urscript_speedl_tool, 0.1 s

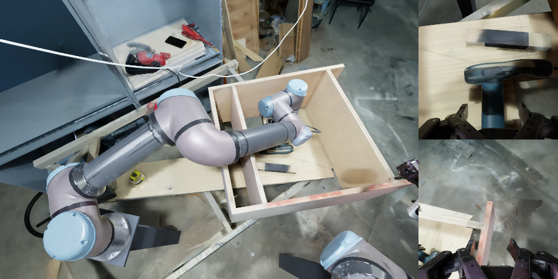R 517 620 124, 22 96 15, 32 7 -94, 64. L 289 939 456, 0 98 -20, -100 0 3, 88. Camera 966, -7 90 43, 100 8 0

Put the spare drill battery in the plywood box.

speedl(in_tool([0.000, 0.000, 0.000, 0.00, 0.00, 0.00]), a=5) # right
rq_move(71) # right
speedl(in_tool([0.058, 0.056, -0.266, 0.23, -0.07, -0.12]), a=5) # left
rq_move(0) # left
